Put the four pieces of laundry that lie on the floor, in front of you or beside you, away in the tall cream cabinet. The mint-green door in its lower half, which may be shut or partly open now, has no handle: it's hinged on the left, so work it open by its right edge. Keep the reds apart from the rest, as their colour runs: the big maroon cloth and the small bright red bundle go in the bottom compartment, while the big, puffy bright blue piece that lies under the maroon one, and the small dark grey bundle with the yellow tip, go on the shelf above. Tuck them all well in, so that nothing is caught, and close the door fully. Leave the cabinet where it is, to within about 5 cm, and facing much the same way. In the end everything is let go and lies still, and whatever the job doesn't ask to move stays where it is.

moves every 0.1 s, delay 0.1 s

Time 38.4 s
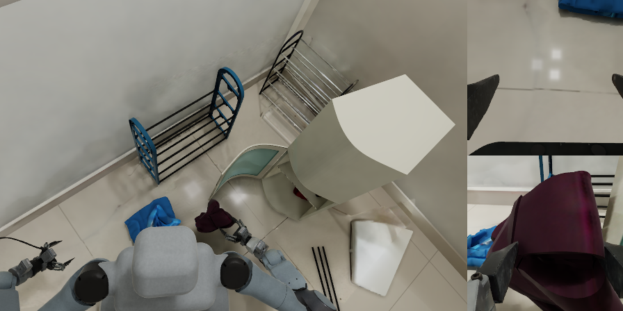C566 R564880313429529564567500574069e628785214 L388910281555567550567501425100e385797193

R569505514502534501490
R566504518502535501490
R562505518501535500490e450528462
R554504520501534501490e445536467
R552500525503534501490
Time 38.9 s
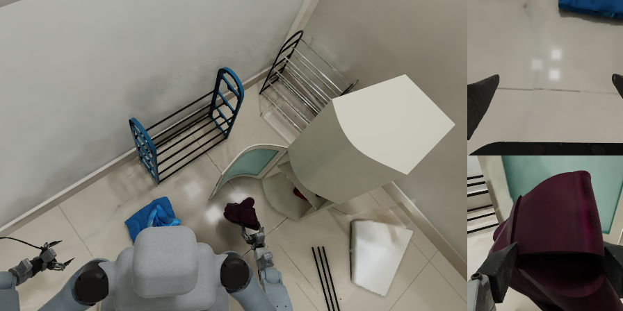C566 R597885318480530593598500521069e605796190 L388910281555567550567501425100e385797193

R549499528503534500490
R546501527502533500490
R539501526503531501490
R537500525503529500490
R528499520502523500490
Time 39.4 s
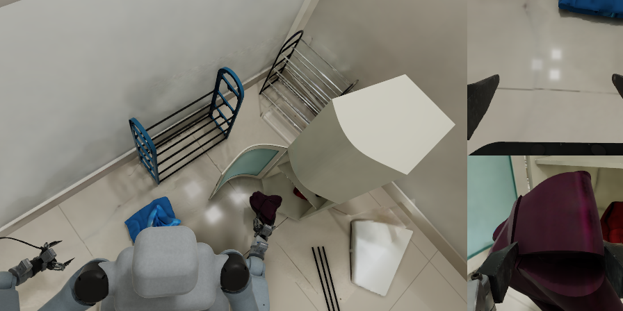C566 R623890328537529588592499462069e585816188 L388910281555567550567501425100e385797193

R521497517502517501490e497526520
R511497510502508501490e506511512
R502496506
R500498501
R500497501
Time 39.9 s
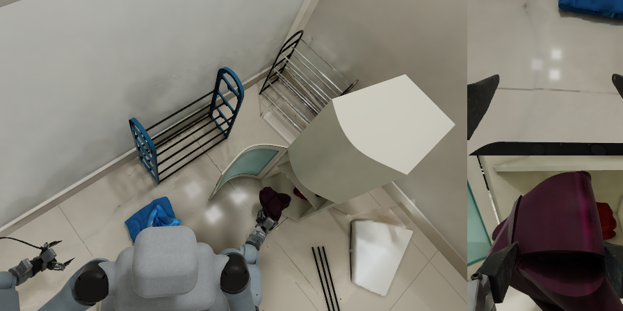C566 R630890333553528580583500445069e582826194 L388910281555567550567501425100e385797193

R500497501
R500496501
R500497501
R500497501
R500498501
hold
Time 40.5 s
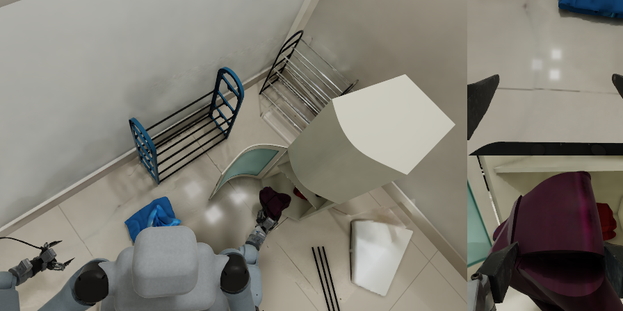C566 R630890333553528580583500445069e582827195 L388910281555567550567501425100e385797193

hold
hold
R512507513501504499490
R524516527501508498490
R534524539501511498490
R539530543501512499490e507539561
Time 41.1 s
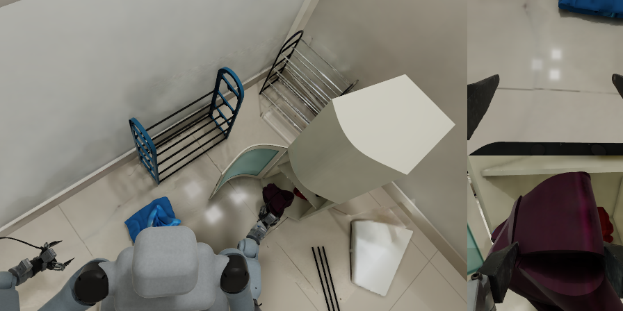C566 R637893340560525576579500438069e582834203 L388910281555567550567501425100e385797193

R541529543501511499490e511532563
R541528541501509498490
R540526535500506498490
R539524532500504498490
R539522530501502498490
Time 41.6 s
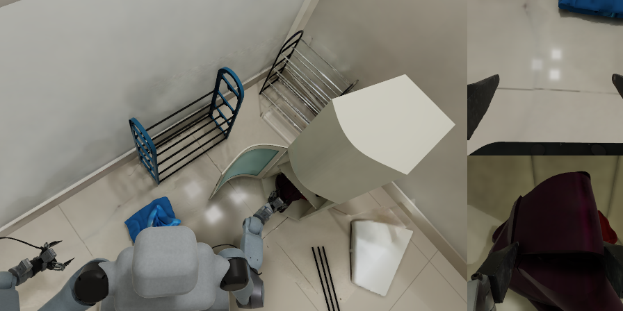C566 R655903359571521567569500428069e585847230 L388910281555567550567501425100e385797193

R538523529500502498490
R538522527500502498490
R536522527500501499490
R534521523499501499490
R533520520499501499490
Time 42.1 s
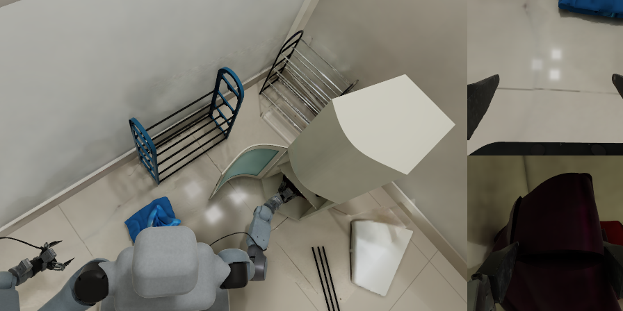C566 R676910377573514567567501426069e589849259 L388910281555567550567501425100e385797193

R522520514
R513519511497500502490
R504515505497499501460
R497514501497499502460
R493514499497499502460
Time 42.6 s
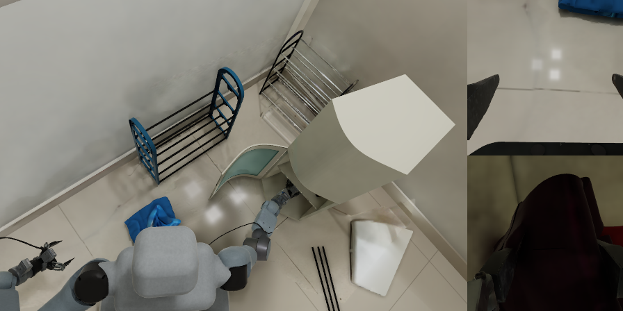C566 R687912383574512566566500425066e591845277 L388910281555567550567501425100e385797193

R493514499497499502490
R493513499497499502490
R493513499497499502490
R493513499497499502490
R493513499497499502490
R493513499498499502490
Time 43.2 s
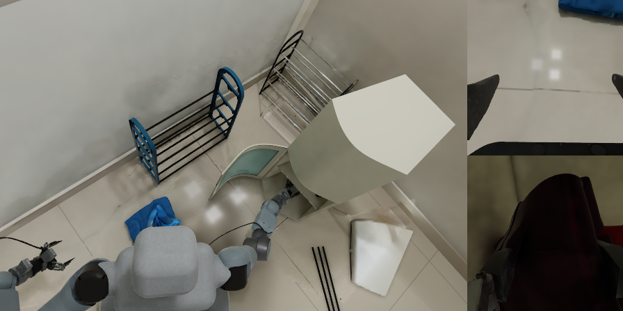C566 R686912383574512566566500425065e591845277 L388910281555567550567501425100e385797193

R494513499498499502490
R494513499497499502490
R493513499497499502490
R493513499497499502490
R493513499497499502490
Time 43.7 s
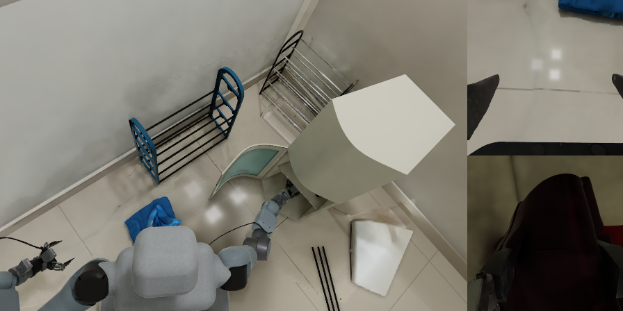C566 R686912383574512566566500425065e591845278 L388910281555567550567501425100e385797193

R493513499497499502490
R493513499497499502535
R494513499498499502535
R494512499498499501531
R497507498498500501513
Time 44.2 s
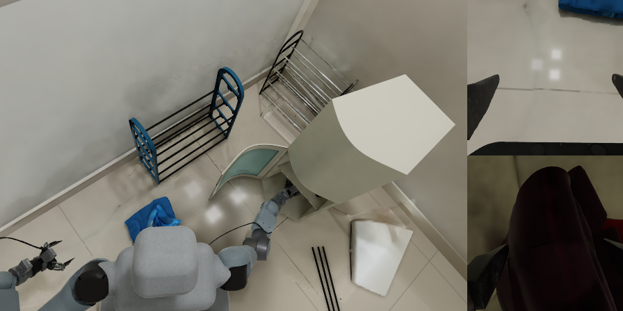C566 R685914384573514566567500426086e591845278 L388910281555567550567501425100e385797193

R498504499
hold
hold
hold
hold
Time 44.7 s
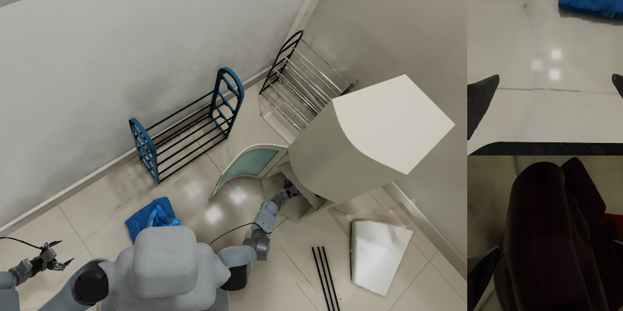C566 R685915383573515566567500426099e591846275 L388910281555567550567501425100e385797193

hold
R486497486
R473493473
R458491461499499501500
R452484460499498502500
R448482459499497502500
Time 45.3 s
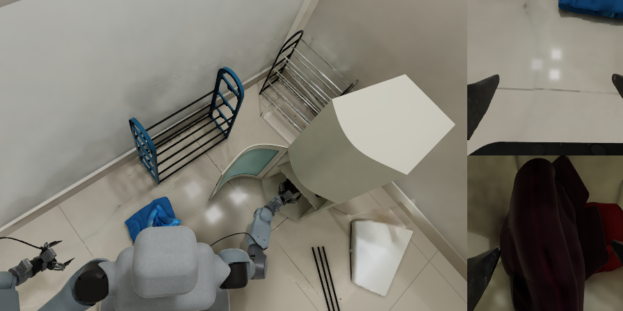C566 R673915371573518565567499426099e588849254 L388910281555567550567501425100e385797193

R448483459499496502500
R448485459498492503500
R450486457497489504500
R450489455495484504500
R448490456494479504500
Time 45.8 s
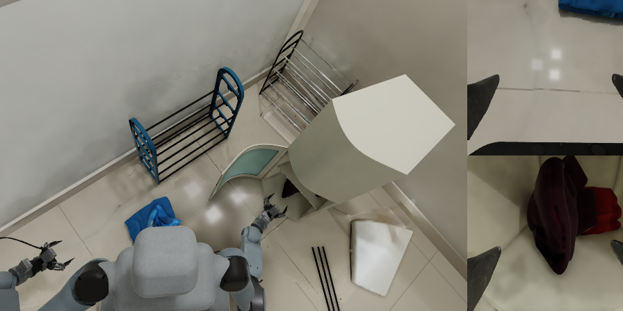C566 R647910349562526574576499435099e586842220 L388910281555567550567501425100e385797193

R445492461493476503500
R441493467493474503500
R436496476494472502500
R434497482494471500500
R432498487494470500500
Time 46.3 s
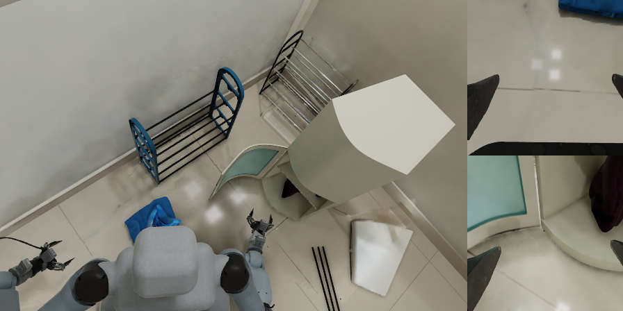C566 R617907333523538590597499476099e596820198 L388910281555567550567501425100e385797193

R431498490495470500500
R432499491496471499500e525480508
R431499490495471500500
R432500491495471500500
R432499492496470499500
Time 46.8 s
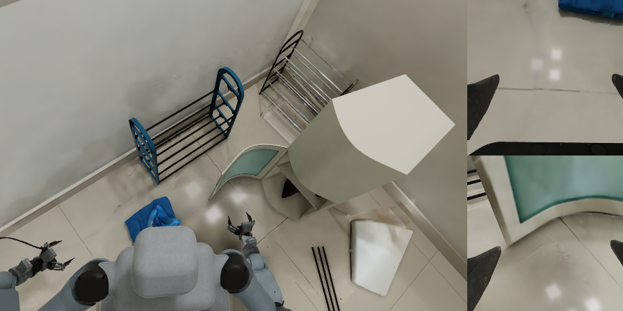C566 R582907328475546585596499529099e610809202 L388910281555567550567501425100e385797193

R431501493496471498500
R431500494497472498500
R430500495498472498500
R431500495498473497500
R431501496498474497500
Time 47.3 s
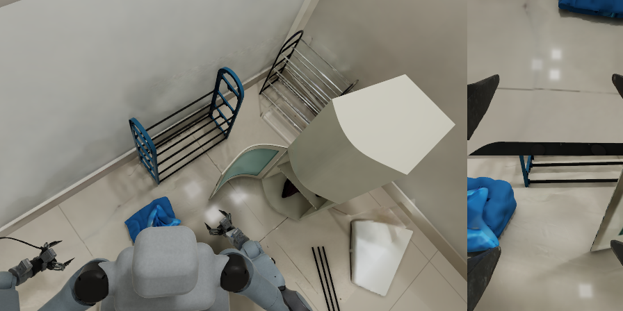C566 R547909324439554558569499573099e619811217 L388910281555567550567501425100e385797193

R431501496498474497500
R432503496500476495489
R432504497501479494489
R430506494502483492475
R432508495503485491481
